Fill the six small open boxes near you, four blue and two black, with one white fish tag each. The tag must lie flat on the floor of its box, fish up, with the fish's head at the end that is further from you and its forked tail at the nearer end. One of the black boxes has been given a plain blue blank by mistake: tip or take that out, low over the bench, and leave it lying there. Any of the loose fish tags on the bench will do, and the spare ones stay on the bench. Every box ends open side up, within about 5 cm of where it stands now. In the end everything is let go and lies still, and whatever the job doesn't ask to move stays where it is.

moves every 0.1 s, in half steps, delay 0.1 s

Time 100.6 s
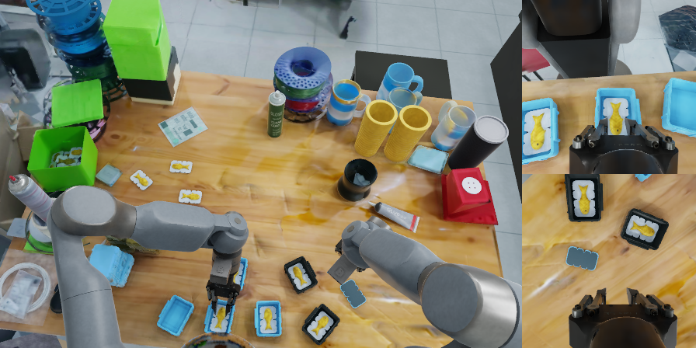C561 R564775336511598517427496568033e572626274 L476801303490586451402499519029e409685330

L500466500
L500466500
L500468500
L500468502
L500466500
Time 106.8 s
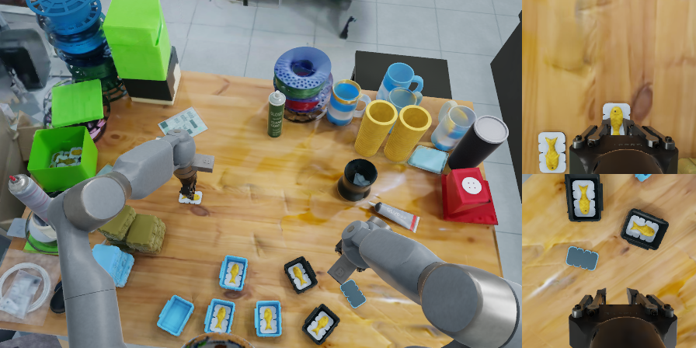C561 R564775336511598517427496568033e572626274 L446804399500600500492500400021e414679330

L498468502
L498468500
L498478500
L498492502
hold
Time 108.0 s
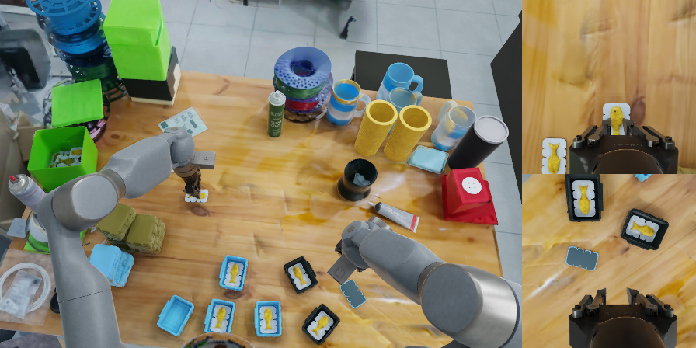C561 R564775336511598517427496568033e572626274 L453797397509600502495502400021e412672328

L563488457503488479490e490466483
L564484451501484478490e487464482
L559482445499480478490e487460478
L552482438499476480490e486458476
L543482431499472482490e484456472
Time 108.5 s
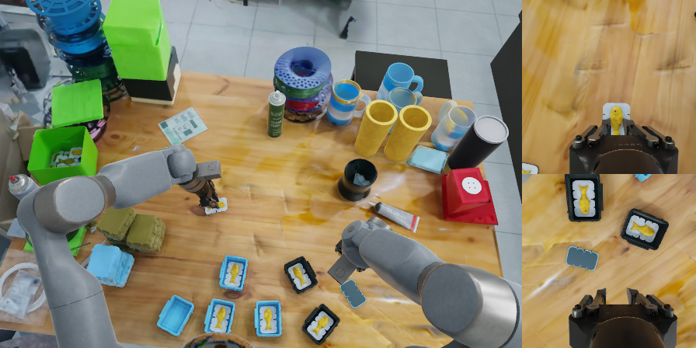C561 R564775336511598517427496568033e572626274 L469793386528596507513504401021e409663323

L530484425496468486490e481456468
L515486419494466489490e483456468
L500490413493464493490e483456464
L484496405490460497490e481458464
L471498397488460502490e482460462
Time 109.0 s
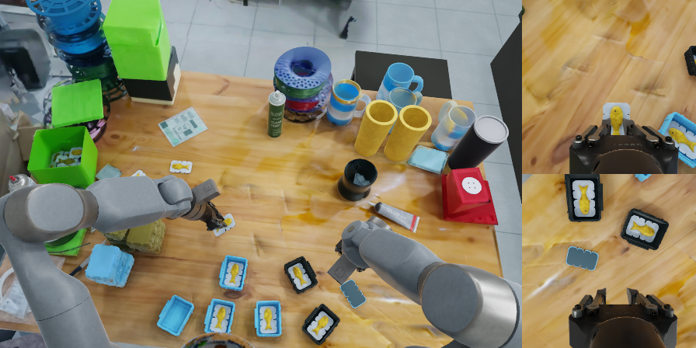C561 R564775336511598517427496568033e572626274 L473790367535592515546497411021e405652315

L458502391487462508490e482462462
L449504384485462510490e482466462
L442506377484464514490e482468462
L436504374484468516490e485472464
L437502374482472517490e485474466
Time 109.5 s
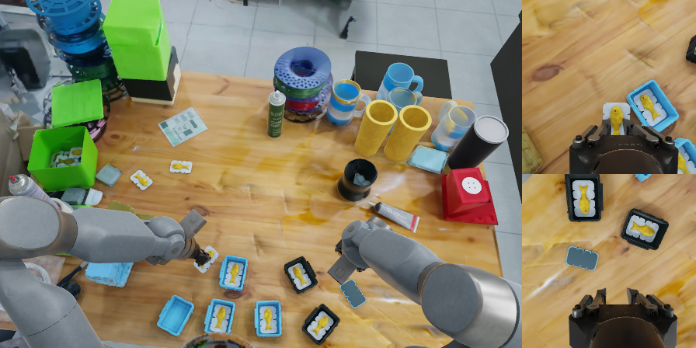C561 R564775336511598517427496568033e572626274 L460791339520597514576493435021e401643306

L438500380482474517490e485478468
L441498387484478516490e488482471
L447496400486482516490e490484475
L458494417490488514490e491488481
L471494439493492509490e494492485
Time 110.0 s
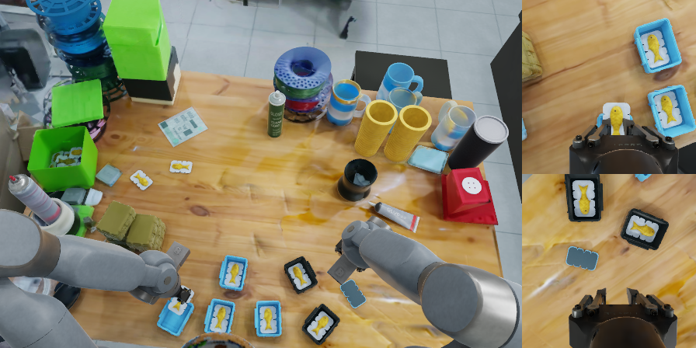C561 R564775336511598517427496568033e572626274 L445790311503600503589498454021e398639299

L483496464495494505490e497494490
L492498487e497498496
hold
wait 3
L500510500
L500522498
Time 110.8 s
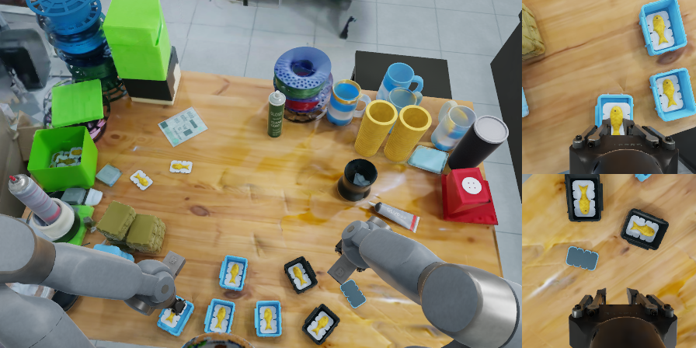C561 R564775336511598517427496568033e572626274 L442790305500600500590500457021e397638298

L497528496
L498530500
L498530500e490536530
L498530502e486538528
L504528501
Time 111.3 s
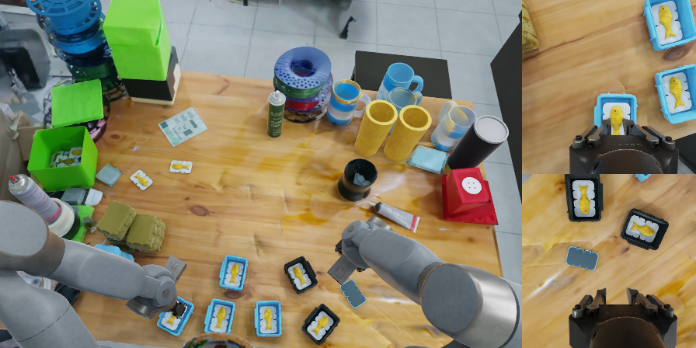C561 R564775336511598517427496568033e572626274 L441796304500600500590500457021e397644304

L503528504
L501522504
L501518504
L501512504e487522510
L501508504e482522505
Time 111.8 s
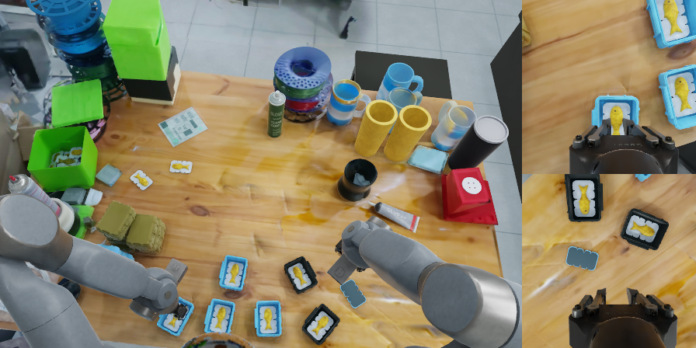C561 R564775336511598517427496568033e572626274 L441803304500600500590500457021e397650309

L504504501500498500514
L502502502500500500510
L503500504502500500507
L503500504
hold
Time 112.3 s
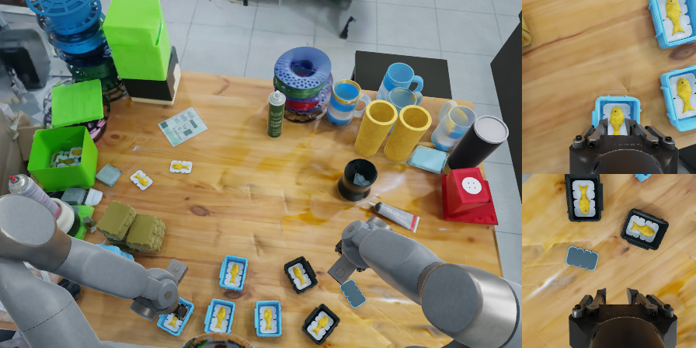C561 R564775336511598517427496568033e572626274 L441803304500600500591500458029e395652310

hold
L502494500
L502488500
L502480502
L502474502e478488475
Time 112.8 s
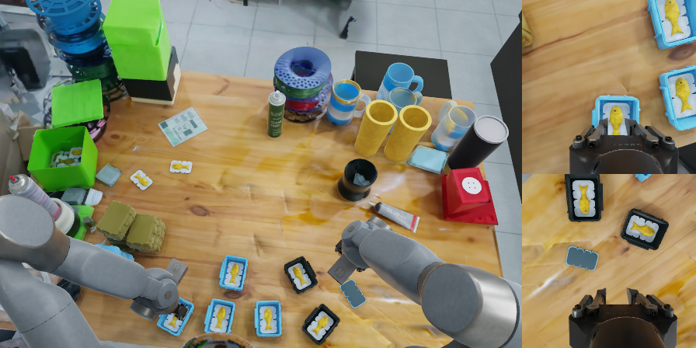C561 R564775336511598517427496568033e572626274 L442802304500600500591500458029e395651309

L502472502e473488469
L502472502
L502472502500500498506
L500472502500500500506
L500482502
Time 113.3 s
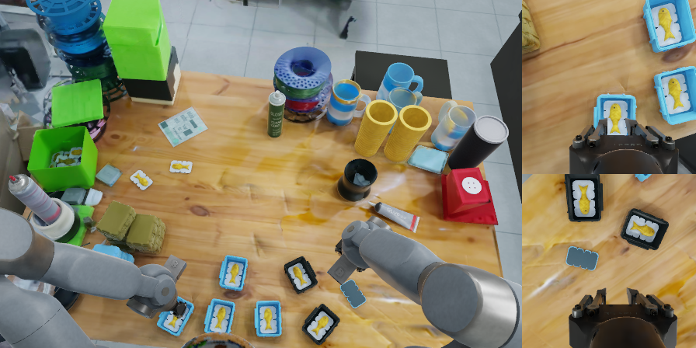C561 R564775336511598517427496568033e572626274 L442795304500600500591500458032e391647302

L500494502e491500493
Le492504497
hold
hold
L532464552513508494500e486488476
